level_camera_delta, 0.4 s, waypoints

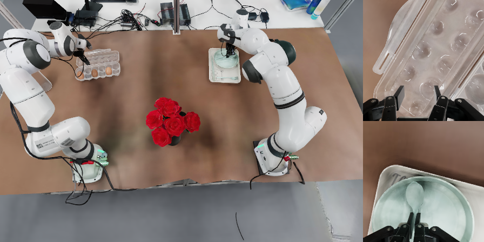R 350 1126 1020, -1 100 0, 20 0 -98, 7. L -664 1128 952, 2 99 12, 69 7 -72, 55. Camera 1160, 1 91 40, 100 -1 0

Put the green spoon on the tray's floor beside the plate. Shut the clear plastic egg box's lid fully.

R500467487500502499493 L502500427501495498499
